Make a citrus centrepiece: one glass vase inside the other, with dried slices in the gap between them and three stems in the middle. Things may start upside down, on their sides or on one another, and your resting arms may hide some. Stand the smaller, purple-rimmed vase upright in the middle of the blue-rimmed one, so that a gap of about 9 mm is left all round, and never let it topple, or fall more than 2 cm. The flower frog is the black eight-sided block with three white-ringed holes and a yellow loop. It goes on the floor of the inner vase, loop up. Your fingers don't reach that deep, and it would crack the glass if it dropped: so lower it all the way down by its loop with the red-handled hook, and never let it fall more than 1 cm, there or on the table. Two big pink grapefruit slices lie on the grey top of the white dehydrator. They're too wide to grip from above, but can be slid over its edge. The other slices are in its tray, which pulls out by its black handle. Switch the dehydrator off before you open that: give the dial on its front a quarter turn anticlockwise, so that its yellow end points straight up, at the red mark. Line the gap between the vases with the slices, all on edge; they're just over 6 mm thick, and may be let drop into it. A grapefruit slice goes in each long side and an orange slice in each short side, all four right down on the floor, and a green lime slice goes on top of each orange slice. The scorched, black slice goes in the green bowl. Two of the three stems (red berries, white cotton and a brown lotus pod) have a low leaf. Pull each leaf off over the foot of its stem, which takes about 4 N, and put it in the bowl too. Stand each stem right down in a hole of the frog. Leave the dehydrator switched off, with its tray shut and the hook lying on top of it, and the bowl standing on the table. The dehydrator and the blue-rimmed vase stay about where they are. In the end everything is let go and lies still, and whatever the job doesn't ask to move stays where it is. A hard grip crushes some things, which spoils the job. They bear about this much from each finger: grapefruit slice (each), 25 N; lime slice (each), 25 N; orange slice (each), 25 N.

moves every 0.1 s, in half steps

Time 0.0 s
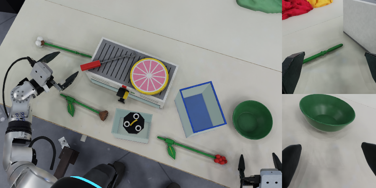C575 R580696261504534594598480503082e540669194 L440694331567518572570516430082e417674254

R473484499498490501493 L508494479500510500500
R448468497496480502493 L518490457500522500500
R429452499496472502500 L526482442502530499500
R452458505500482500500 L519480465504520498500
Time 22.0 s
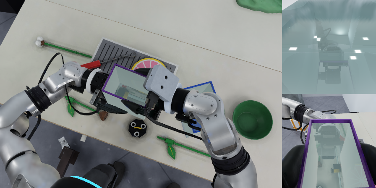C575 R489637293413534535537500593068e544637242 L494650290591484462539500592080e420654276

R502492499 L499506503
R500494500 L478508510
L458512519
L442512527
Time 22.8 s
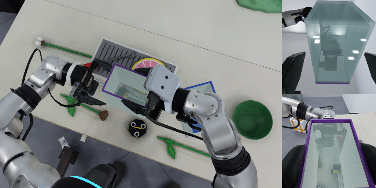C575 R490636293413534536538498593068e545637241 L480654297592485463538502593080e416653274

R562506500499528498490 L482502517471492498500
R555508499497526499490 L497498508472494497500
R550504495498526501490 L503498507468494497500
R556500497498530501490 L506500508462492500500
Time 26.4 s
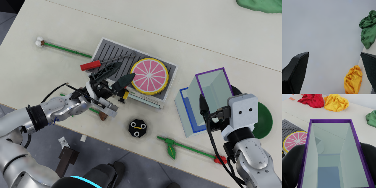C575 R538643292475536590596499527068e554644217 L490658312583466544540591496070e415659269

R499558498 L515508513457496489500
R502568499 L514510516456496490500
R501542502505500498490 L509506511470496492500
R499546503 L512504512470496492500
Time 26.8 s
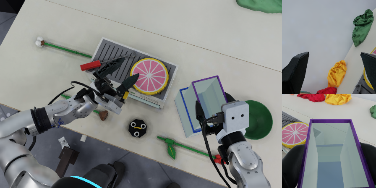C575 R538656292474535590596500528068e553652213 L492660314579473555547584474070e416662269

R498558501 L515504513466496493500
R497554499 L512502512473496495500
R498554501 L512504512471496494500
R496556502 L515506513466494493500
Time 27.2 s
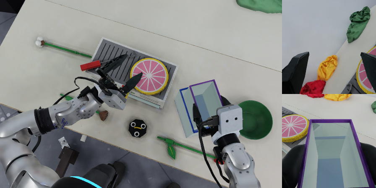C575 R538666292474535590596500528068e551656210 L494661317576481561551576461070e418663269

R497552499 L513504509473496493500
R500536500 L514506511471494494500
R498516501 L517508512464492494500
R496518500 L520508515457490493500
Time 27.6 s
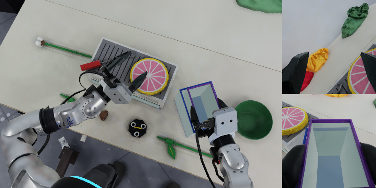C575 R538671292474534590596500528068e550660209 L496662318573489567556567450070e421665270

R498522496 L520512515456488496500
R497514499 L521514517456486496500
R497506499 L521516517454486497500
R497502497 L519516518455484498500
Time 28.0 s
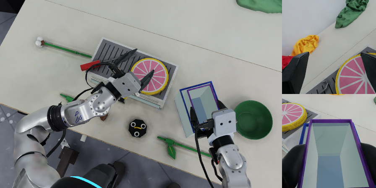C575 R538674292474535590596500528068e549661208 L501665321568508573563547438070e429667274

R497500497 L519516518456484500500
R497500497499498498514 L517520518455482503500
R495500498499498498506 L517522518455482503500
R497500497499498498505 L517522518456482505500
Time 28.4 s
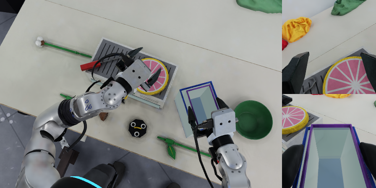C575 R537673293473533591596499529076e549661208 L505668324561527575569529434070e439667277

R502510495 L515522519456482505500
R502512495 L515522517455482507500
R503510497 L516524515455482507500
R501506497 L514524511458482508500
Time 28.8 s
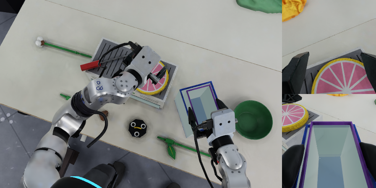C575 R537674292474534590596499529075e549660208 L508671326552548571576513436070e451664279

L511522510464484508500
L510518507472488506500
L510516507477490506500
L511514504478490506500
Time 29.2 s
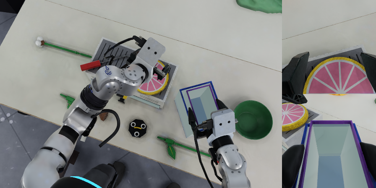C575 R537674292474535590596499529075e549660208 L509675327545562564581503441070e458661280

L511512504478490506500
L510510502480492505500
L507504501489496505500
L506498499
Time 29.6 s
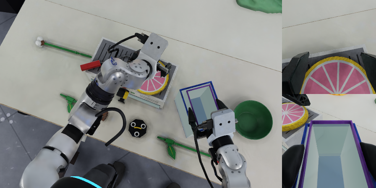C575 R537674292474535590596499529075e549660208 L510678328540570559584498445070e462658280

L506492499
L508490498
L508490498
L508488498
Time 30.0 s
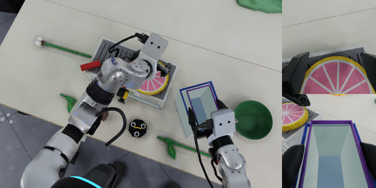C575 R537674292474535590596499529075e549660208 L510678328540571559584498445070e462658280

L506492499
L504494498
L504498498
hold
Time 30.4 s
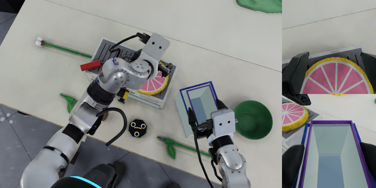C575 R537674292474535590596499529075e549660208 L510677327540570559583500444070e462657280

hold
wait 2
R501488497 L500518500
R503474492 L498534501
R505462491 L498534501
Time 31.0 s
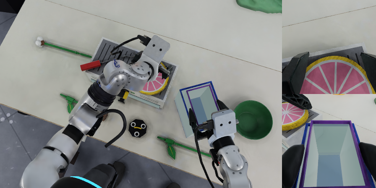C575 R538673291474536590596498529075e550660208 L511679327540570559583500444070e462658280

R503454492 L497522503
R488466492508498490500 L497508503
R474478492515494475500 L496506502
R464486493521490464500 L490504487
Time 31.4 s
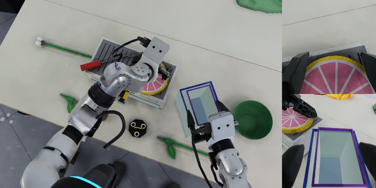C575 R535668289474534590595490531075e550658206 L511682327540570560583500444070e461660279

R464490494526488460500 L486504474
R462496493524488461500 L483502462
R462498493524488461500 L483502457
R460502494523488459460 L480504456e485532483
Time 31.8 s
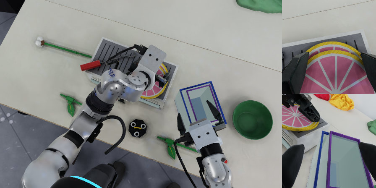C575 R529668288474528593587464535068e550659204 L508681321540569561583500445070e461665276

R460506494523488459460 L480504456e483528486
R458510495523488459467 L487506466
R457512493524488461487 L495506474
R457516493524488461495 L497508484
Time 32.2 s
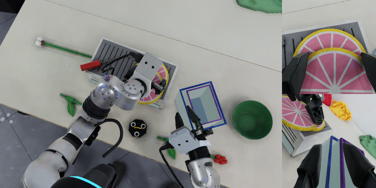C575 R523670287474522594573441534029e549660203 L506681317540569561583501445070e459668275

R457518493525486462500 L498508490
R455518494525486462500 L501484506501500497500e483486516
R455520492525486462500 L507460519506500493500e484472527
R455524494525486462500 L501454537520502491500
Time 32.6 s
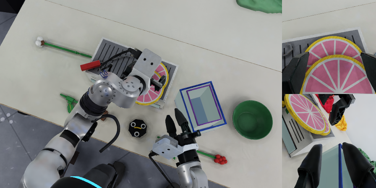C575 R516673286471516595555422530028e548661203 L506676319542565563583501445070e456665277

R455524494525484462500 L496466548529506491500
R461522496523486468500 L467466557523506494500
R465520496520486471500 L455464551506506493500
R468516497516488477500 L451462542494506492500
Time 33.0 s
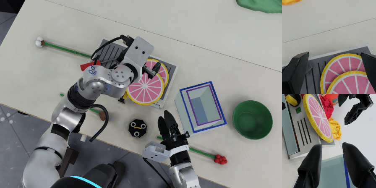C575 R511676286466510594536410523028e547663204 L501669328546556569581504442070e450661281

R475512498512492483500 L462476528490504493500
R471514498515490480500 L480492514494502496500
R465516501521488473500 L495500502e485490505
R471514500514490478500 L495500502e485492505
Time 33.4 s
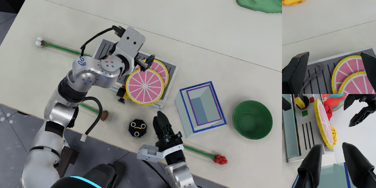C575 R507679286463506593523404516028e546665206 L498667331549557566580501440070e446658283

R470514501515490480500
R472512502515490480500
R471512504517488479500 L497502503
R478510501511492486500 L495500504
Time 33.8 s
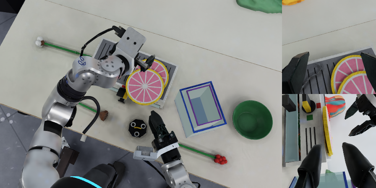C575 R504680287459503591512401509028e545666209 L499667330549557566580501440070e445657283

R481508502508494490500 L497500503
R479506503508494490500
R478506506511492486500
R478506506511492486500
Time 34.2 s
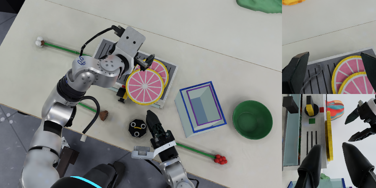C575 R502682288456502590503400504028e544667211 L498667331549557566580500441070e445657283

R478506506511492486500
R481504502507494492500
R487502500505496496500 Le492494502
R490500498 Le492494502
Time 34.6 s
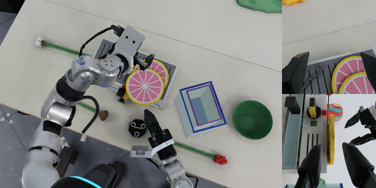C575 R500682289454501589498400500028e544668212 L498667331549557566581500441070e445657283

R492498497
R493498499 L504500498
R493498499
R493500499
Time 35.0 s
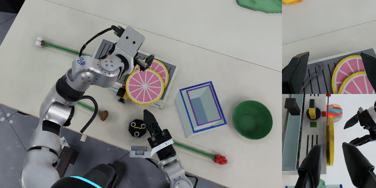C575 R500682289454501589498400500028e543668212 L498667331549557566580500441070e444656284

R496500500
hold
hold
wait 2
R497498512
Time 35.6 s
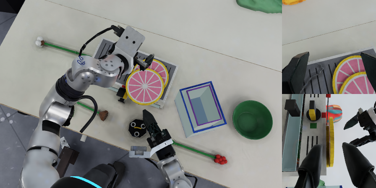C575 R499682289453500588498400499028e543668213 L498667331548557566581500441070e444656284

R494496525
R486500537
R484504542
R482506543
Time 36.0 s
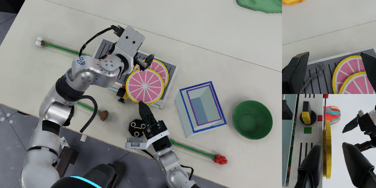C575 R496681295453499588497400497028e541670218 L498667331548557566581500441070e444656284

R482508543
R488508532
R494508520
R502506508
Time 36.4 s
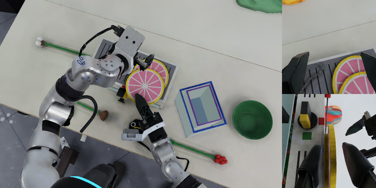C575 R494682300453500588497400498028e538671223 L498667331548557566581500441070e444656284

R500502504
R501500502498500501492
R501500502498500501492
R501500502498500501485
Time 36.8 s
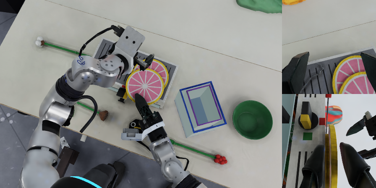C575 R494682300453500588497400498019e538671223 L498667331548557566581500441070e444656284

R501500502498500501486
R501500502498500501489
R502500499
R502500499
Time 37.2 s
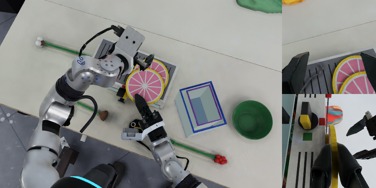C575 R494682301453500588497400499007e538671223 L498667331548557566581500441070e444656284

hold
hold
R502480499
R502460499
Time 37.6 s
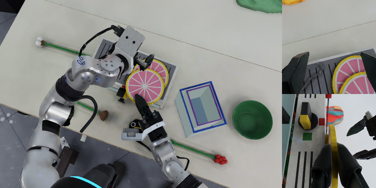C575 R494681300452502588497400500007e539670223 L498667331548557566581500441070e444656284

R508446488494502516500
R518440476490502531500
R524448467484502542500
R524450465482502543500
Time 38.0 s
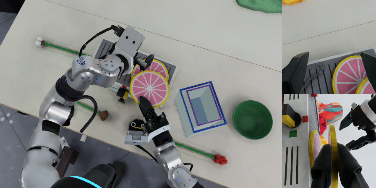C575 R497674296454502589513401509007e542668218 L498667331548557566581500441070e444656284

R520452467481500546500
R521454468483500545500
R524458471483500545500
R523458469483500545500
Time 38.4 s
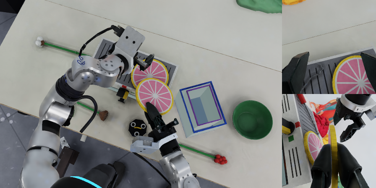C575 R501668290455501589538410521007e545667211 L498667331548557566581500441070e444656284

R526458475484500547500
R527456477487500548500e499498463
R530452484489500547500e498500468
R534450487490500546500
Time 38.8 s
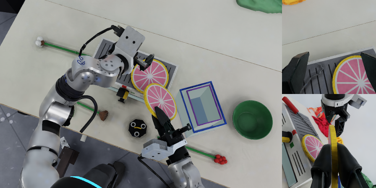C575 R506662286456498590561426528007e545666205 L498667331548557566581500441070e445656284

R535448490493500547500 L514510496495498502500
R540452491493502547500 L527522492491498504500
R545452493493502547500 L537532490488496508500
R548454495491504548500 L535536490489494509500
